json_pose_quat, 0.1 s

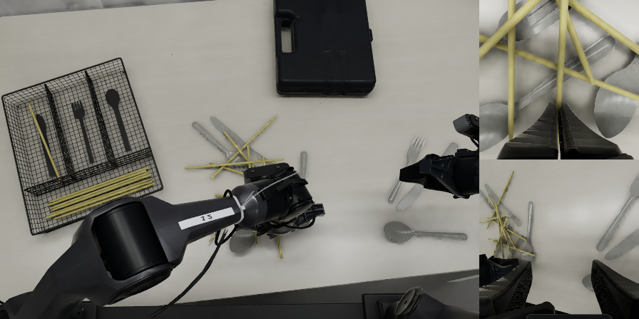R 234 -331 145, 24 49 -83, -5 -85 -52, 59. L 186 -90 17, 1 -1 -100, 14 -99 2, 4. Camera -2 0 849, 37 -3 -93, -3 -100 2
{"right": {"position": [0.234, -0.331, 0.145], "rotation": [0.265, -0.956, 0.057, -0.112], "gripper": 0.059}, "left": {"position": [0.186, -0.090, 0.017], "rotation": [0.007, 0.997, 0.072, 0.005], "gripper": 0.004}}

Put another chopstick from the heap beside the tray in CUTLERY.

{"right": {"position": [0.235, -0.331, 0.145], "gripper": 0.060}, "left": {"position": [0.186, -0.090, 0.031], "rotation": [0.005, 0.997, 0.072, 0.003], "gripper": 0.000}}
